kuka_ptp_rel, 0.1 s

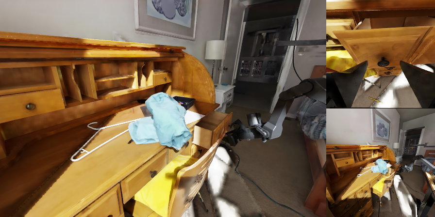R joints -36 151 69 52 -24 -13, 475 -264 78, 87 -14 -47, -17 -99 -1, 77. Camera 355 553 534, 54 -77 -35, -82 -57 -1

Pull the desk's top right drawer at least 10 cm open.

PTP_REL {A1 -0.19, A2 -0.83, A3 -1.02, A4 0.27, A5 0.13, A6 0.15}
GRIP(76.1)
